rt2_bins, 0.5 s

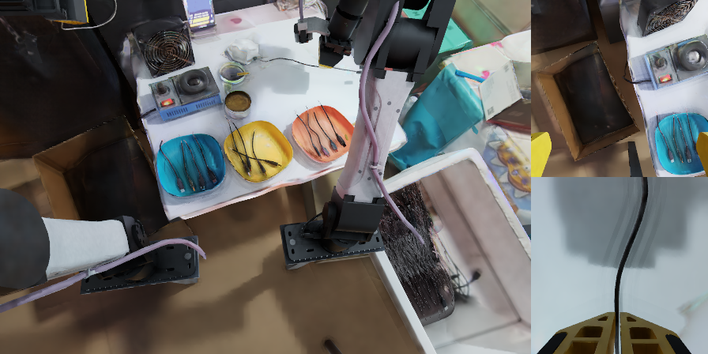R 430 -255 58, -6 17 -98, 97 -20 -10, 2. L 278 236 308, 48 0 -88, 0 -100 -1, 94. Camera -80 4 552, 39 -12 -91, -14 -99 7

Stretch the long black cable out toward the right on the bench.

0 117 128 101 132 127 145 255 128 128 128 128 128 128 0
